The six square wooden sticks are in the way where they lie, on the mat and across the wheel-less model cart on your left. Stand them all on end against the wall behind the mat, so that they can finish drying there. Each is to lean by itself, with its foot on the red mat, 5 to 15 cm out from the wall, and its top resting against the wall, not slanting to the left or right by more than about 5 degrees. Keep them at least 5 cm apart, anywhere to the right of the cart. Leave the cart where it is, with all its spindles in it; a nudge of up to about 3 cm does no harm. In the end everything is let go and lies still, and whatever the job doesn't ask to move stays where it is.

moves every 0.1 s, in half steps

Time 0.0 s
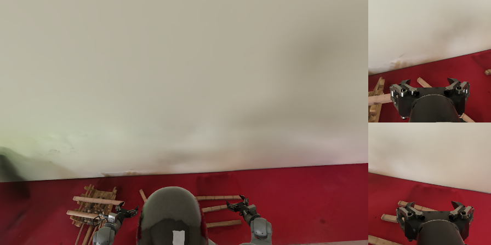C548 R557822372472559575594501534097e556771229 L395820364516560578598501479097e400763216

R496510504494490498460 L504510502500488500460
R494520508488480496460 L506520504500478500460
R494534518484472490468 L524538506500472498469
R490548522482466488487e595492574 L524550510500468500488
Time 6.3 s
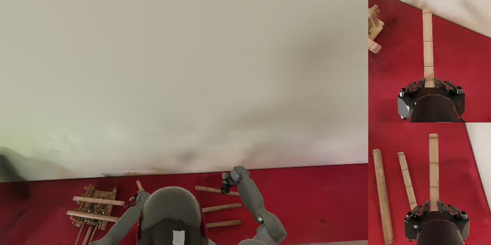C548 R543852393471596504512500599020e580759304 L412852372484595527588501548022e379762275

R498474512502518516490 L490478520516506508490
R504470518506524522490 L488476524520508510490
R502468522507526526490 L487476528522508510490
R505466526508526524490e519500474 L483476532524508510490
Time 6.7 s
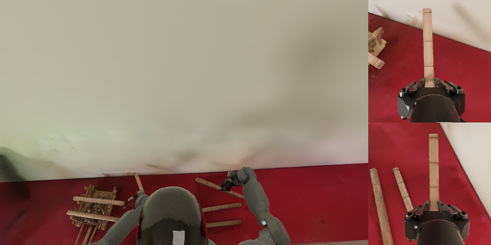C548 R543846397457589513528500596020e582760299 L408846379479588543590500543022e376760273

R503464532508526524490e514500478 L485478534522508510490
R505468532510526522490 L485480534520508510490
R503472530512528524490 L485480536520508510490
R499468532514528524490 L481480538522508508490
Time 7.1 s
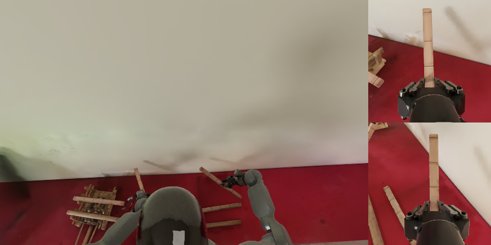C548 R543840403447581527544499590020e584761294 L406842386476579556592501539022e374759272

R497466534514528524490 L479480540522508508490
R495464532516526524490 L475476538522508510490
R495466528516526522490 L479474540522508510490
R495468526516526522490 L477472540524508508490
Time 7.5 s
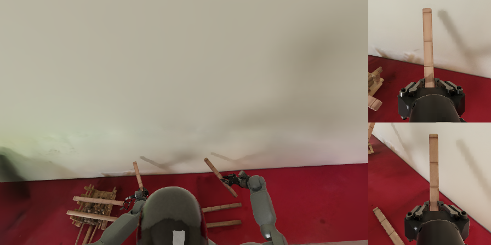C548 R544832411442566548563499578020e581766285 L401835397475564573595500532022e371757271

R493468528518526522490 L477470540526508509490
R493472526520526520490 L473470537524508508490
R493474526520526518490 L477472536524510508490
R493476526520528518490 L475472538526510509490
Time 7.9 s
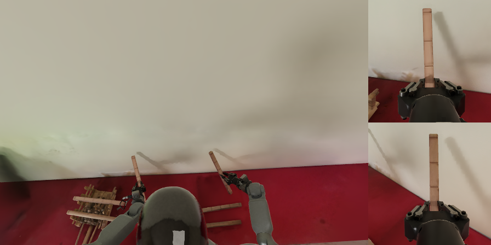C548 R544826417446550568577498563020e573772278 L397827406478547586597500525022e370756271

R493478528520528516490 L475478536524510506490
R491488526520528514490 L475486538522510506490e510510498
R491490528520530514490 L475488540524510506490e516514502
R489498528518530514490 L477500540524508504490
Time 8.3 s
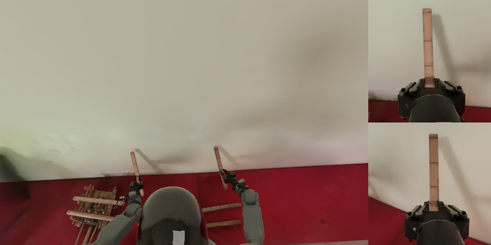C548 R544822424458534584589498545020e562777272 L394822415484529594599500517022e372757272

R489500530518530512490 L477508540522508504490
R489508528518532510490 L481518542520510504490
R489516526518532508490e456510501 L481528542520510504490
R487526530518532506490e466504515 L481532532512506502490
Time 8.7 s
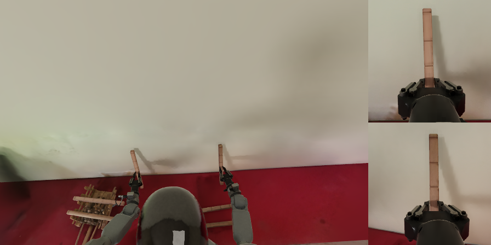C548 R545822431479518596598498521020e551780272 L392824424492513599600500508022e379761278

R483532532516528504490 L484532520504504502490
R480526518508516504490 L488518510e526516509
R484528512502508502490 L492516510e528516505
R494522516504508500490e511494528 L494518510
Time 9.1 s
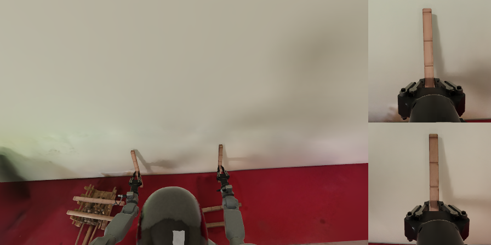C548 R544826435492511599600499508020e545780278 L391828427494511599600500507022e384764281

R492522516502508502490e517494530 L494518510
R488522508 L494508508
R494516506 L496508506
R498512508 L498508508
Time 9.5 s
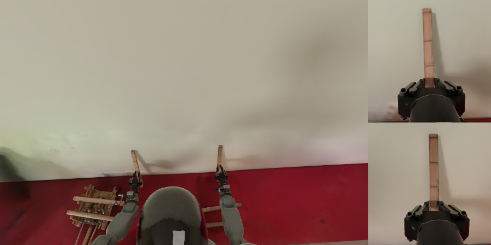C548 R543830437494511599600499506020e547779282 L390830428493512599600501507022e386765283

R496512506e520494516 L498508506
R494512502e526494515 L496508504e520512500
R494514498 L496510500e522512498
R496512498 L496514498
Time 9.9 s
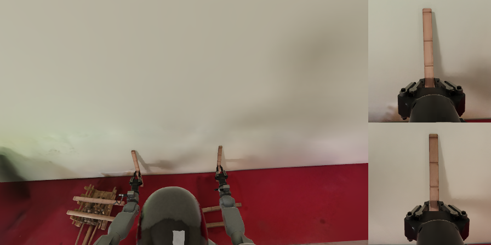C548 R543832438494511599600499506020e550778284 L390831429493511599600500507022e389766284

R498512500 L496516496
R496506500 L500508498
R494504498e512496504
R494502498e512498502
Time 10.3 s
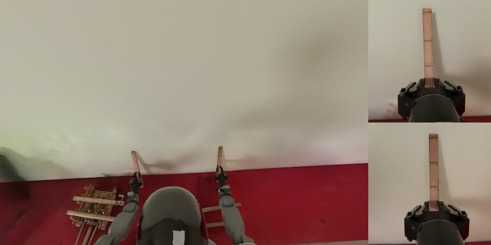C548 R543833438494511599600500506020e551778285 L390833429493512599600500507022e390767284

R496500500
hold
hold
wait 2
R498498500502500500529 L498500500500500500528
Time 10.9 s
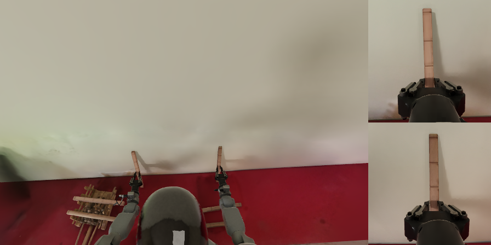C548 R543833438494510599600499506023e552777285 L390833429493512599600500507024e390767284

R498498500502502500529 L498502500500500500528
R500500482498502500528 L500498484500500500527
R499500466498500500512e527502463 L503496466500500500511
R503492446498496500505e545500441 L501494444496498500505
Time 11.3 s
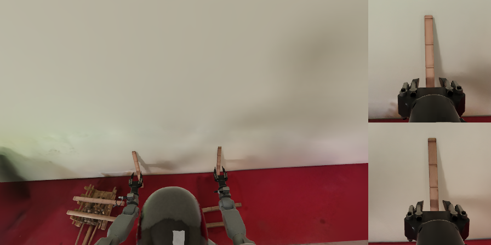C548 R543832433494511599600500506053e555778280 L389832424492512599600500508053e388767279

R503488434494490498500 L501492434492494500500e470502419
R503492434488482496500 L495490438486486498500e474500421
R501496444482474496500 L485492446480478494500
R503502456480472494500 L471490461478476494500
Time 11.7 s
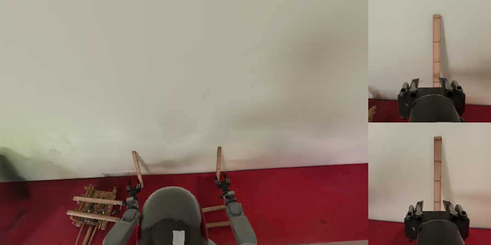C548 R542833422482521596598500518053e565776269 L386832413481522596598501519054e382766267

R503510462480472494500 L465496469478476494500
R499522460480470492500 L455500471480478494500
R499530456480470490500 L447504469480478492500
R499534452480472490500 L441506467480478492500
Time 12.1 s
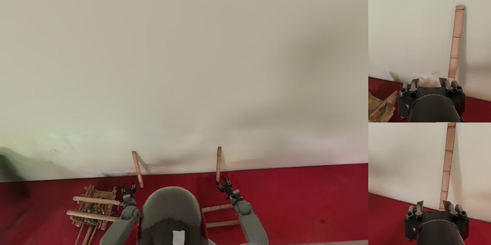C548 R540838412462539584591499542053e578770268 L375833406465540585593500538054e379764262

R499536452480472490500 L443506469480478492500
R499536452480470488500 L441508469480478492500e502502490
R501534454480470486500 L441506469482478490500e504504492
R501536452480472484500 L441508467482476488500
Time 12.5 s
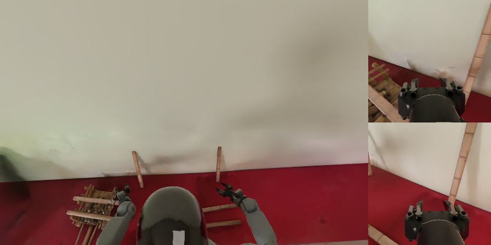C548 R539846402449554567580500560053e587765271 L362835399455554571585500553054e379764261

R499538452482472484500 L441508467482478488500
R497536454484470484500 L439506471482478488500
R499536454484470482500 L437504471482476488500
R501536456484472480500 L439504471482474486500
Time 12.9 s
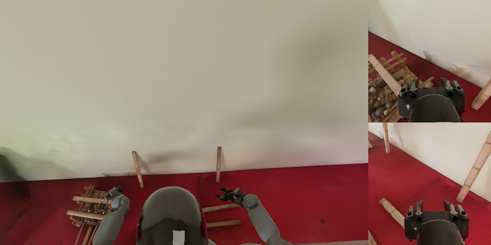C548 R537853393444568548565499576053e591760276 L350836392450568554574501567054e378763263

R499536456484470480500 L441508471482474484500
R497532460486470480500 L445508473484476484500
R499530462488472480500 L445508471484476482500
R499528464488472480500 L449508473484474482500
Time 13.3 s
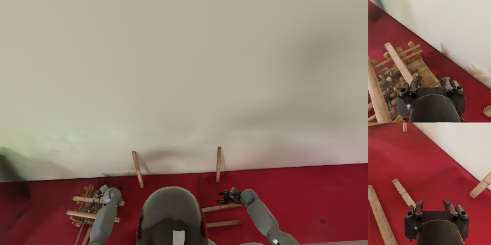C548 R536859384447579529547499588053e593757284 L339838386451579536561501579054e379763269

R499526466488472480500 L450506475486472482500
R499522472490472480500 L458510477486474478500
R499522474492474480500 L458510477488474480500
R498514484496486490500e492502512 L474506487494484488500e481480526
